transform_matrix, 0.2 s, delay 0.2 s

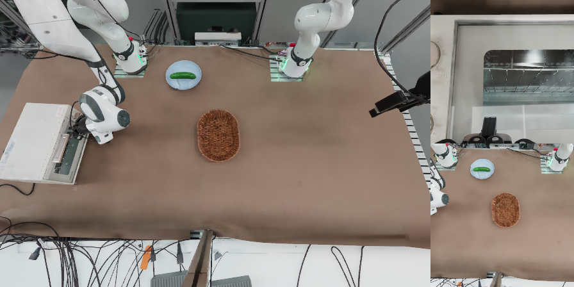R 512 -150 161, -3 -92 -39, 100 -4 2, 0. Camera 843 543 923, -32 -1 -95, 0 100 0
matrix: 0.036 0.999 -0.033 0.512 0.387 -0.044 -0.921 -0.150 -0.921 0.020 -0.388 0.161; gripper: 0.000

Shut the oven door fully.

matrix: 0.016 0.999 -0.047 0.499 0.375 -0.049 -0.926 -0.164 -0.927 -0.003 -0.375 0.173
